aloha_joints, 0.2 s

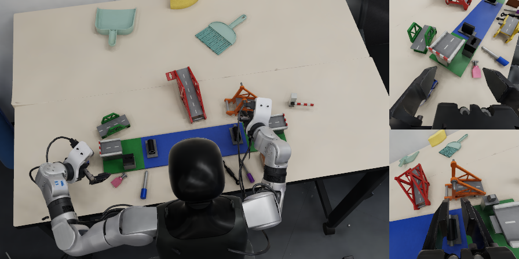R joints -34 -16 -25 -18 47 73 -15, 378 -176 82, 85 17 -50, 0 -95 -33, 18. L joints -9 62 17 12 -22 16 -79, 258 262 65, 42 -67 -62, -82 -57 5, 85. Camera -355 48 1332, 48 -5 -87, -10 -100 0
[-0.164, 1.074, 0.297, 0.216, -0.387, 0.272, -1.384, 1.00, -0.594, -0.282, -0.428, -0.306, 0.825, 1.277, -0.270, 0.22]

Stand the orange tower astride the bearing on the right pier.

[-0.164, 1.074, 0.297, 0.216, -0.387, 0.272, -1.384, 1.00, -0.596, -0.279, -0.429, -0.315, 0.827, 1.282, -0.275, 0.22]
